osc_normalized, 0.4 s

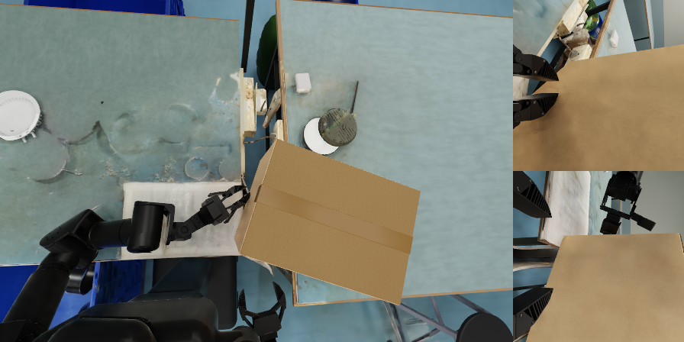R 76 -287 74, 97 18 -14, 18 -98 0, 94. L 359 -248 83, 48 -78 -40, -86 -51 -3, 18. Camera 304 -200 857, 16 -11 -98, -2 -99 11

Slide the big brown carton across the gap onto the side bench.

[0.000, 0.000, 0.000, 0.000, 0.000, 0.000, -1.00, -0.075, -0.114, 0.014, -0.022, -0.013, -0.019, 0.59]
